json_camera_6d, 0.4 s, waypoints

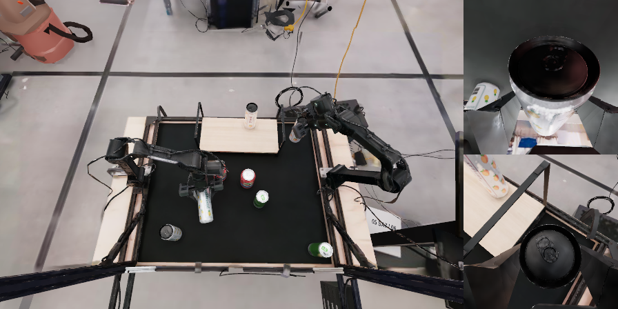R 320 -141 983, -31 -10 95, 83 -51 22, 58. L -123 196 951, 8 81 57, 99 -15 7, 57. Camera 1032, 0 -40 -92
{"right": {"position": [0.320, -0.141, 0.983], "rotation": [-0.464, -0.853, -0.238, 0.831, -0.512, 0.216], "gripper": 0.058}, "left": {"position": [-0.123, 0.196, 0.951], "rotation": [-0.141, -0.562, 0.815, 0.987, -0.146, 0.070], "gripper": 0.057}}

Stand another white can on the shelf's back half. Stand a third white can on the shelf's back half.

{"right": {"position": [0.319, -0.142, 0.982], "rotation": [-0.463, -0.853, -0.240, 0.831, -0.512, 0.216], "gripper": 0.043}, "left": {"position": [-0.143, 0.101, 0.943], "rotation": [0.084, -0.770, 0.632, 0.996, 0.076, -0.041], "gripper": 0.043}}
